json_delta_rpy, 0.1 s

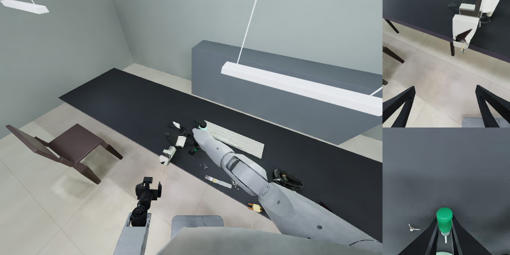R 622 22 13, -1 1 -100, 41 91 0, 17. L 328 299 136, 78 7 -63, -1 -99 -13, 89. Base. Camera 158 61 916, 60 0 -80, 0 -100 0

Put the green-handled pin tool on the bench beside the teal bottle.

{"right": {"position": {"x": 0.4, "y": 0.8, "z": -0.2}, "rotation": {"roll": -0.2, "pitch": -0.1, "yaw": 0.1}, "grip": 0.00}}
